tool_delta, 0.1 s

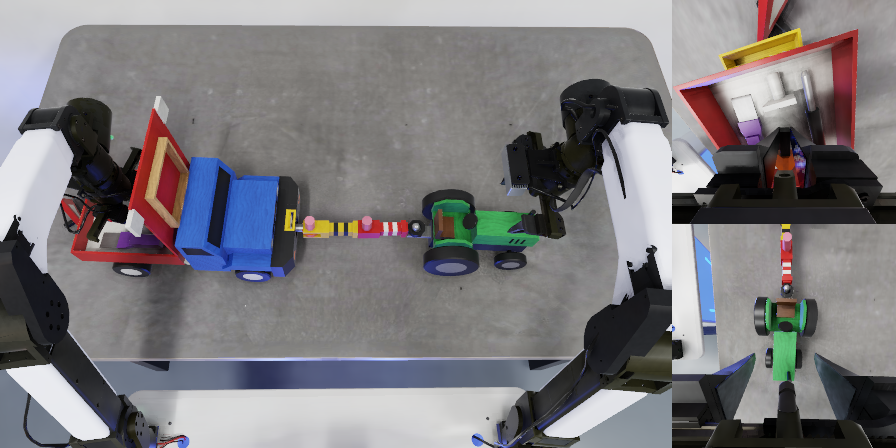R 279 665 328, -27 96 1, 3 0 100, 80. L -339 745 349, 6 100 -1, 28 -1 96, 14. Camera 835, 1 91 41, 100 -1 0

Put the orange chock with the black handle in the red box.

R500500500500500500501 L501501502500500501486
